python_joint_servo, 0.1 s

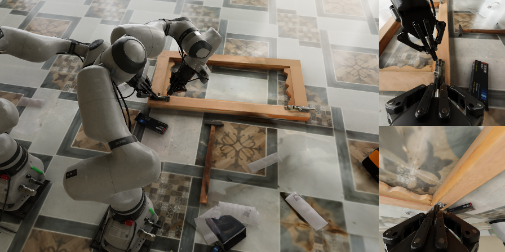R joints -146 -63 127 -85 65 81 13, 570 -161 59, -43 47 -77, -74 -67 0, 5. L joints -132 -78 115 -120 83 152 13, 533 -86 48, 13 -57 -81, -97 -22 0, 12. Camera -235 -535 1073, 53 18 -83, 33 -95 0
right.servo_j([-2.547, -1.102, 2.215, -1.476, 1.134, 1.410, 0.233])
right.gripper.move(0.005)
left.servo_j([-2.308, -1.369, 2.009, -2.094, 1.454, 2.657, 0.226])
left.gripper.move(0.012)

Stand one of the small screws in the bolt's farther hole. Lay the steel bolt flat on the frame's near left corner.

right.servo_j([-2.542, -1.112, 2.209, -1.474, 1.141, 1.416, 0.229])
right.gripper.move(0.000)
left.gripper.move(0.000)
